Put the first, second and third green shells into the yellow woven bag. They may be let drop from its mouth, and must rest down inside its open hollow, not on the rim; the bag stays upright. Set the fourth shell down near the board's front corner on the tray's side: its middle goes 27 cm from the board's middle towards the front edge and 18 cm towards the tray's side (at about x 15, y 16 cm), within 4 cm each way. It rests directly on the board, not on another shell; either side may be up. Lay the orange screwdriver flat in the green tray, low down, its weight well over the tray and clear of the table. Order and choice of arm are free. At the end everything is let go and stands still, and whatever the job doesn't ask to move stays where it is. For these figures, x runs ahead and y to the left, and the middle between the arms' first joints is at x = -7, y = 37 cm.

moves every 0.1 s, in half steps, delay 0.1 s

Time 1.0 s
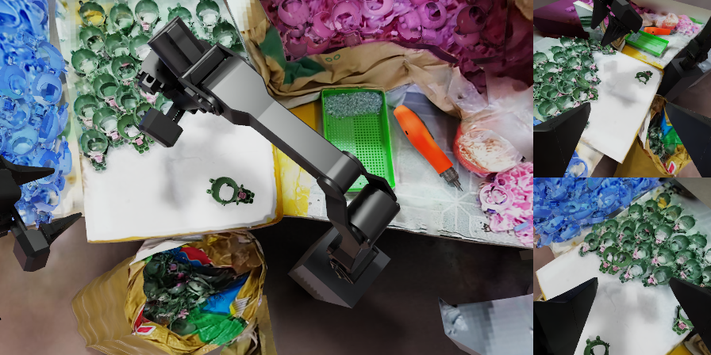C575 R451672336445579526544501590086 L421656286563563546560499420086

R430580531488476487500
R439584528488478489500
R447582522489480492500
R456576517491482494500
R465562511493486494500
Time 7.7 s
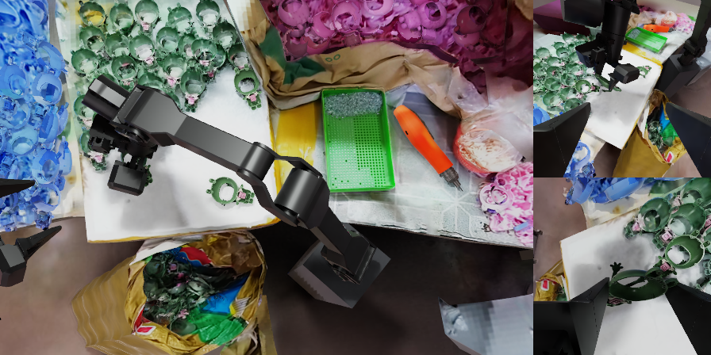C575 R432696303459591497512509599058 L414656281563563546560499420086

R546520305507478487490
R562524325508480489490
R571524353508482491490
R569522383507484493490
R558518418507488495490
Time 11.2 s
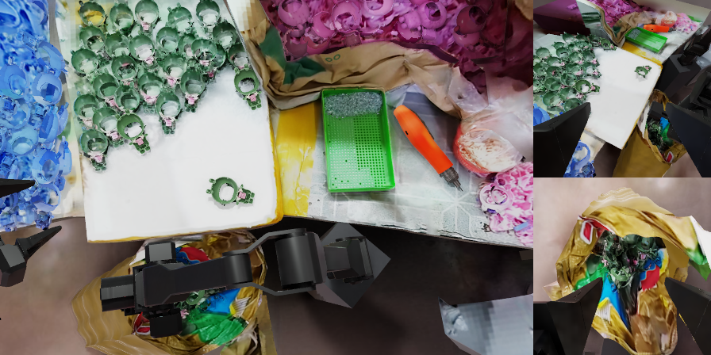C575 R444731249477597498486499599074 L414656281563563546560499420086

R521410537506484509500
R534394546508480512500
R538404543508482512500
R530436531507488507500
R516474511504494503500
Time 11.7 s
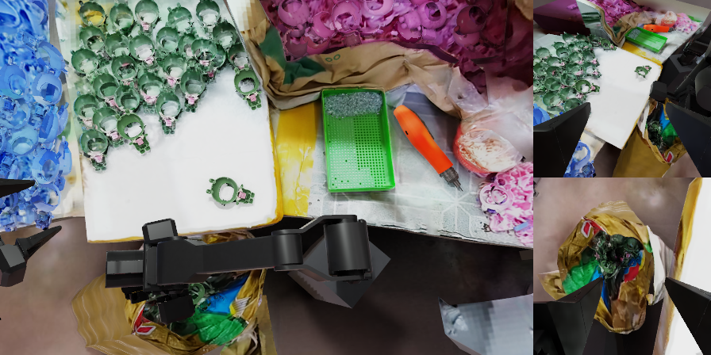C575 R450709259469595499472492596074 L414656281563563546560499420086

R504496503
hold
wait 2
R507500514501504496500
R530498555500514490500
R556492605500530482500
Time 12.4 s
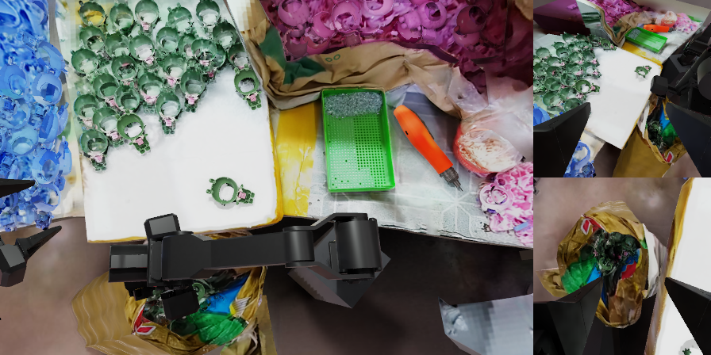C575 R453708263472596501476492597074 L414656281563563546560499420086

R588488637499542473500
R615484638496548469500
R630478623492548468500
R627476596489546473500
R607478565490536480500
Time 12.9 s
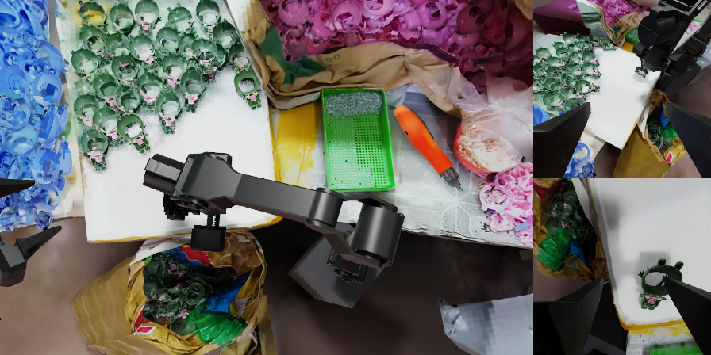C575 R481703294497600502514498599074 L414656281563563546560499420086

R568486534495522487500
R529494510497508493500
R506498501
hold
hold
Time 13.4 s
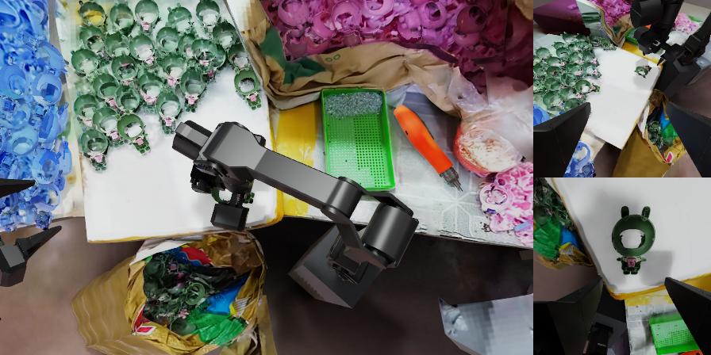C575 R489701298503600499523500597074 L414656281563563546560499420086

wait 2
R500520500
R500562502500504500500
R504594501
R506582499
R504538499
R500508500
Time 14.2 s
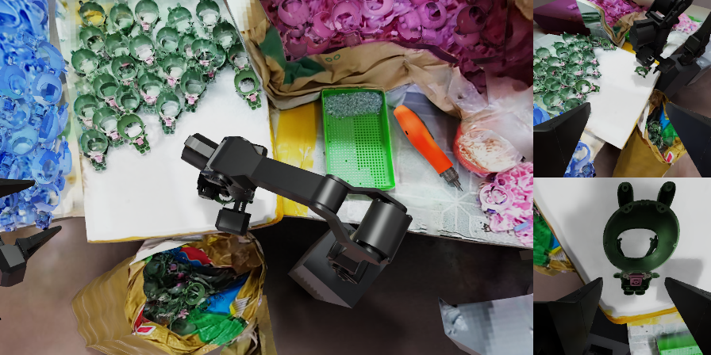C575 R490716298503600500525500597074 L414656281563563546560499420086

hold
hold
hold
R500500500500502500460
R500500500500502500460
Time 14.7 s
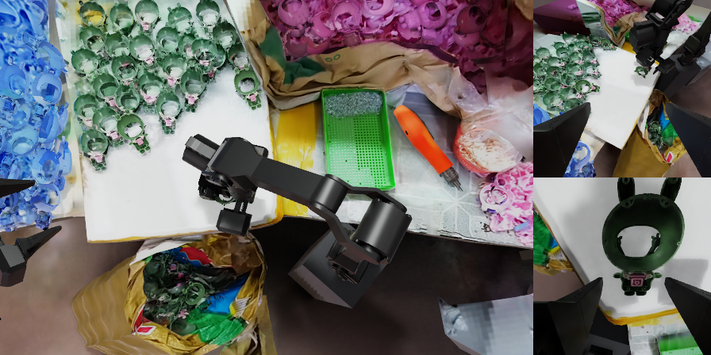C575 R490716298503600499525500597059 L414656281563563546560499420086

R500500500500500500460
R500500500500500502462
R500498500500500500469
R500498500500500500471
R498500500500500500471
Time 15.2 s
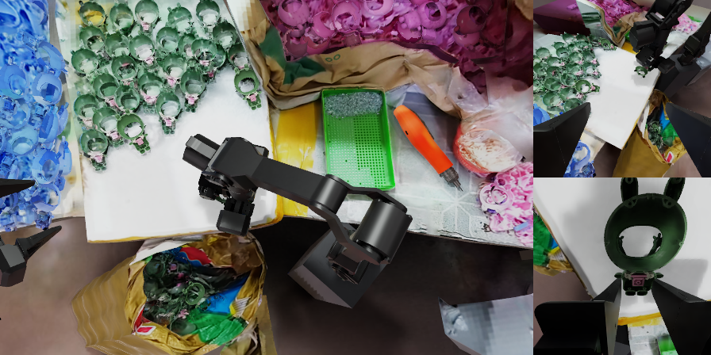C575 R490716298503600499525500597030 L414656281563563546560499420086

R500500500500500500471
R500488500
R502478500
R498470502
R500470500
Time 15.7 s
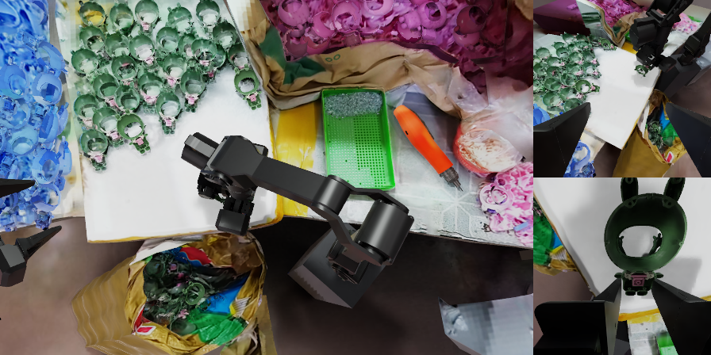C575 R490713298503600499525500597030 L414656281563563546560499420086

R498480500
R500480500
R500474500
R498482502
R500494500
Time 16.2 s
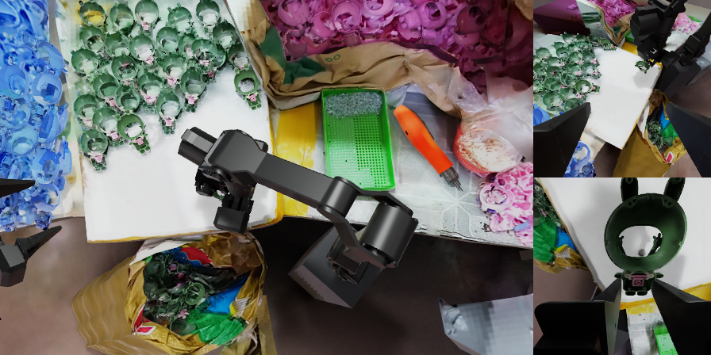C575 R490707297503600499525500597030 L414656281563563546560499420086

hold
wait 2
R488502498502498502490
R457504483505492507490
R416506460507484516490
R385506432508476522490
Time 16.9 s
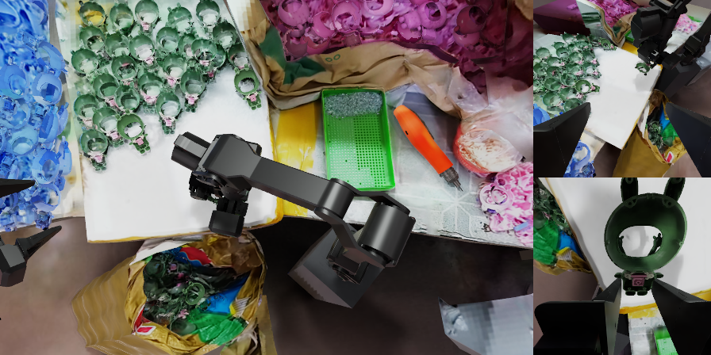C575 R482708294498600502520498598030 L414656281563563546560499420086

R371508402505472526490
R370508375502470529490
R382506357500472529490
R407502356497474526490
R435500378496480522490
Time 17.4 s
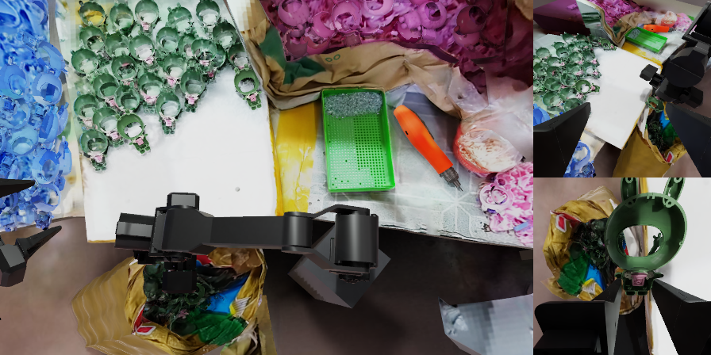C575 R453710264474597501495498600030 L414656281563563546560499420086

R463500421495488513490
R486500467497496504490
R497500493
hold
hold
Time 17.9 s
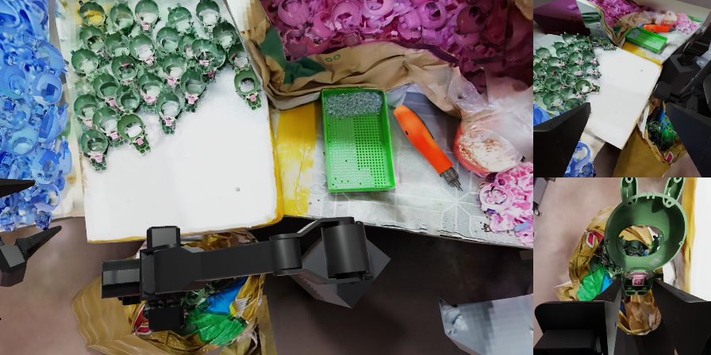C575 R448711254469595498490499600030 L414656281563563546560499420086

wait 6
R496530491500498498490
R487594473502492490490
R492648460503488484490
R501630465503490486490
R504562482501496494490
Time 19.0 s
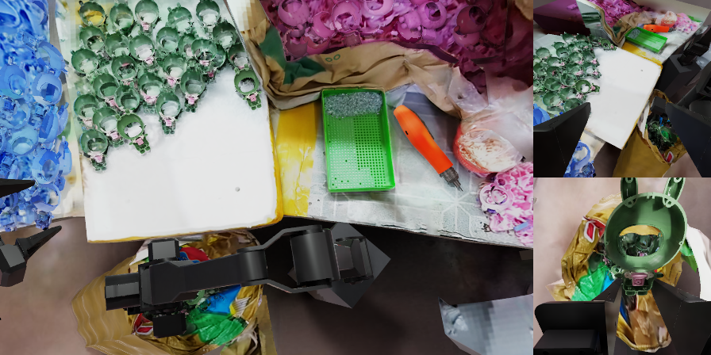C575 R447733248478597497484499599030 L414656281563563546560499420086

R498512498
hold
hold
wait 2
R500498502500500500529
R500496500500500500529
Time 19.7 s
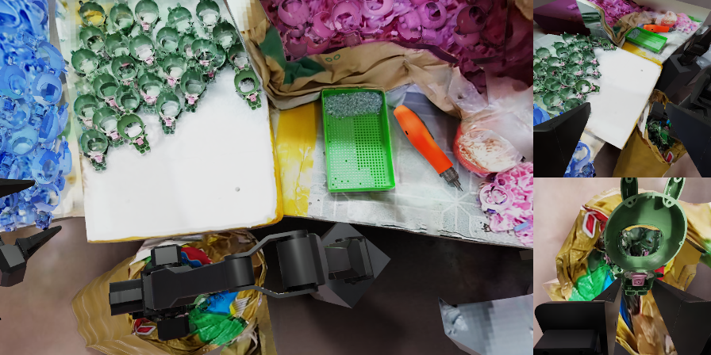C575 R447735248478597497484499599031 L414656281563563546560499420086

R500486498500500500527
R500478500500500500506
R500484502
R500494500
hold
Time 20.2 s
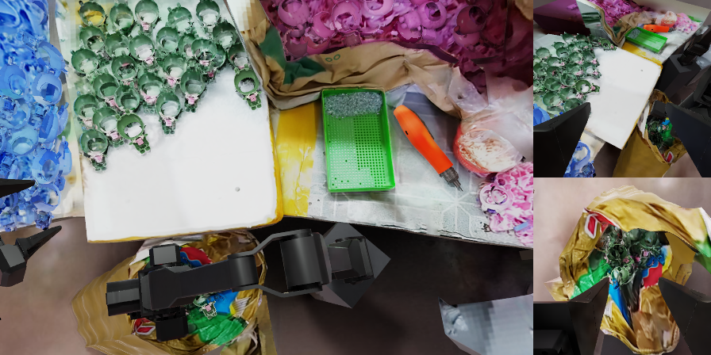C575 R447732248478598497484499599058 L414656281563563546560499420086

hold
hold
R502470513497510504500
R512404539492528509500
R527356559489542514500
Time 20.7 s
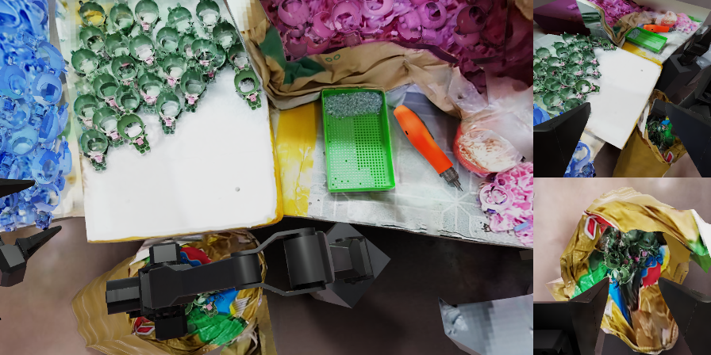C575 R447724251475597498492500600058 L414656281563563546560499420086

R530376551491538514500
R518444524496518507500
R505488505
hold
hold
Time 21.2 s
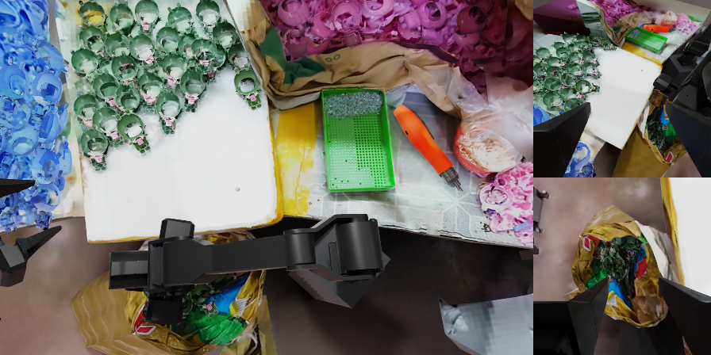C575 R451708257469595499508504600058 L414656281563563546560499420086

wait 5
R498500512500506500500
R487498553504518501500
R478494608508536502500
R480490659514554501500
R496488701516568499500
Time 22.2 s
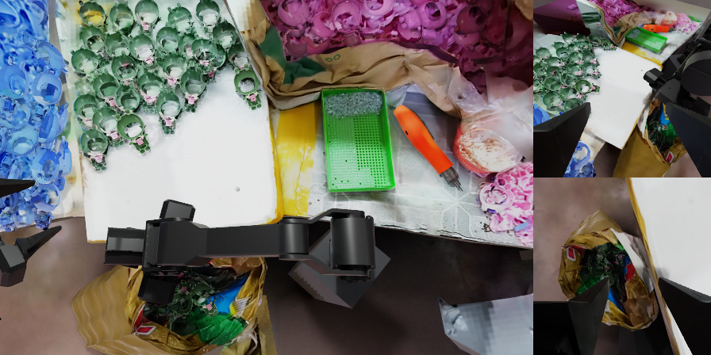C575 R448707276469595511530499595058 L414656281563563546560499420086

R519488728518576500500
R546486744520582500500
R577484742521582498500
R603482725519578496500
R619484696517572495500
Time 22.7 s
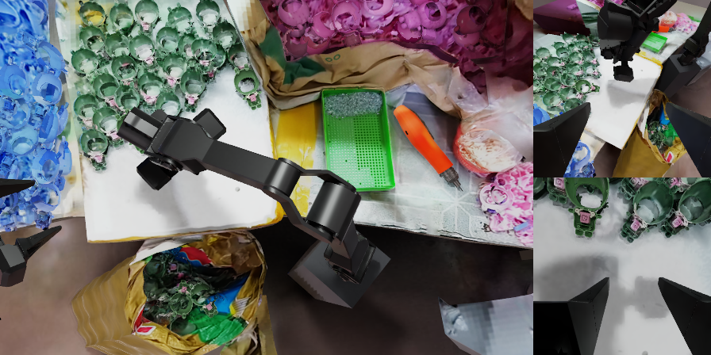C575 R462704334490590542583484554058 L414656281563563546560499420086

R617488657515562495500
R597490614513546497500
R562494564507528497500
R525496526502512498500
R503498505
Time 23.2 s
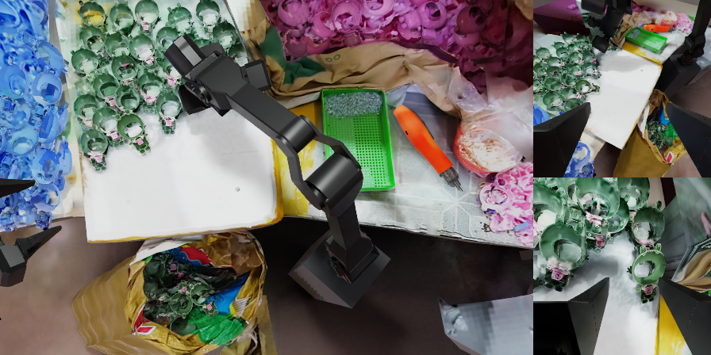C575 R482702358510586550595477520058 L414656281563563546560499420086

hold
hold
hold
hold
R501510504500502502466 L496500499
R500516508500502502466 L493498496
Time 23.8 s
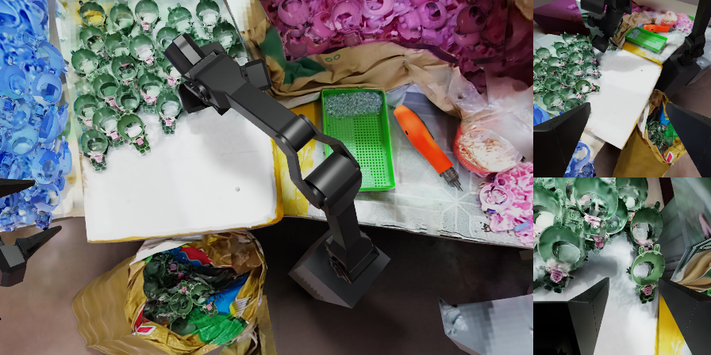C575 R482702358510586551595477520043 L414656281563563546560499420086

R502518509500502502481 L493500494
R501516506 L495502495
R503514507 L495502495
R503514507 L495500495
R501512504500502500500 L495502497
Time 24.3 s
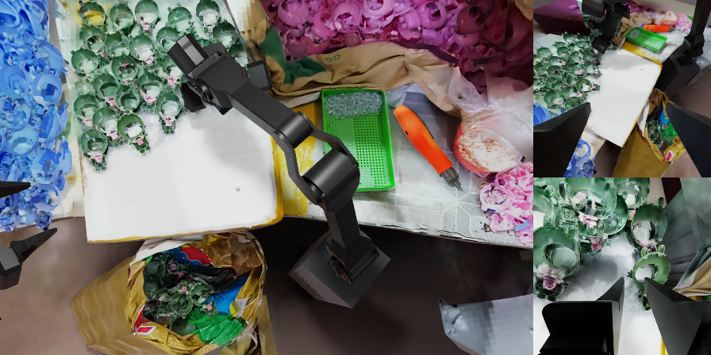C575 R482706360510586550596478519024 L412655280563563546560499420086

R501512504 L496500497
R501510504 L496502497
R501510504 L497500495
R501508504500500502500 L497500495
R501508504 L496500497
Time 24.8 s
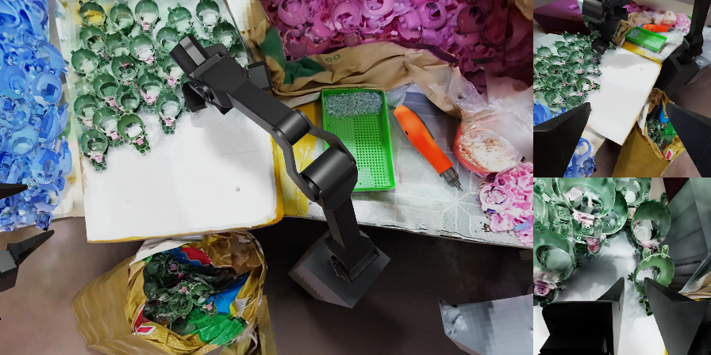C575 R482708362510586550596479518024 L411656279563563546560499420086

R501508504 L496500499
R501508504 L496500497
R501510504 L497502495
R501512504 L496502497
R501508504 L496502497
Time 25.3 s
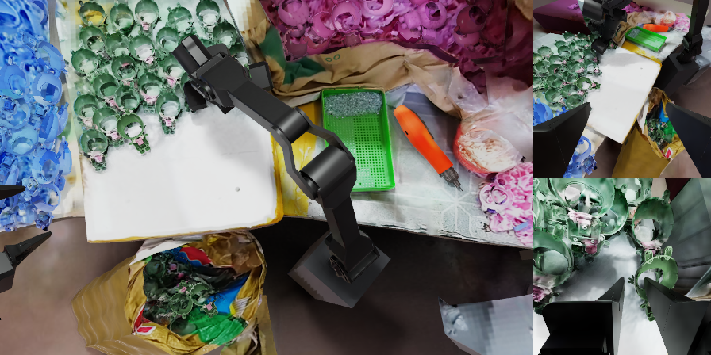C575 R483710363509586550596479518024 L411656279563563546560499420086

R501508504 L496500497
R501508504 L496500497
R501508504
hold
hold
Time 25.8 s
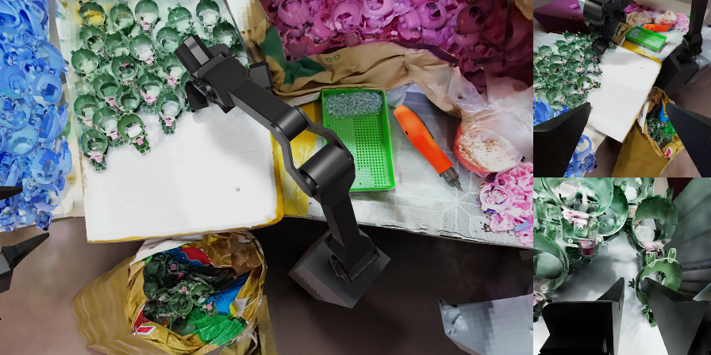C575 R483712364510586550596479517024 L410655278563563546560499420086

hold
hold
R500500500500502500476
R500500498500500500476
R500498500500500500490
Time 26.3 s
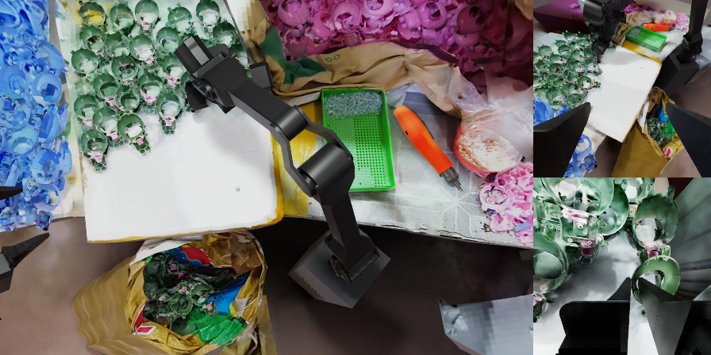C575 R483712364510586550596479517005 L410656278563563546560499420086

hold
R497488495
R493478493
R492472490
R494470491
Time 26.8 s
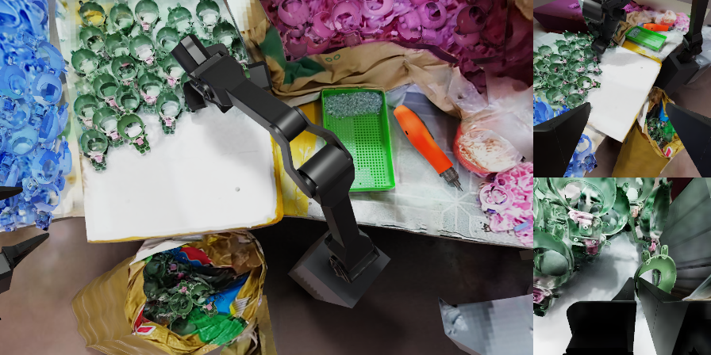C575 R482709362510586550596479518004 L410656278563563546560499420086

R497480495
R495480495
R493476493
R497480495
R497480495
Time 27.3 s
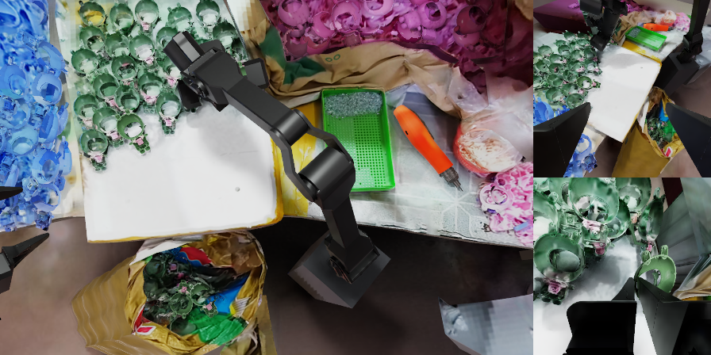C575 R480704361510586550596479518004 L410656278563563546560499420086

R495476493
R497480495
R498490500
hold
hold
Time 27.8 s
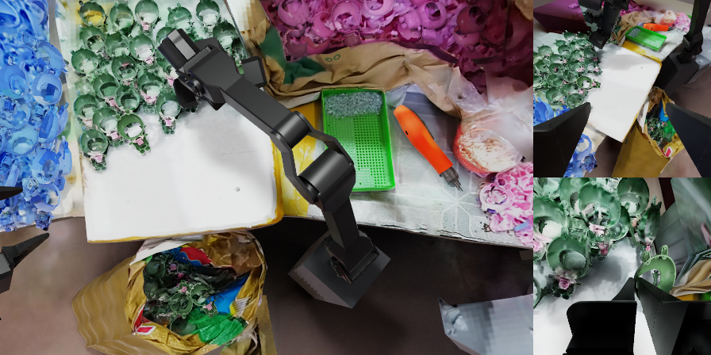C575 R479701360510586550596479518004 L410656278563563546560499420086

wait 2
R491498492500496500496
R464502466498484500496
R429504426494466501496
R403506386489450502496
R389506353485436501496
R388506320486426499496
R397508293486420499496
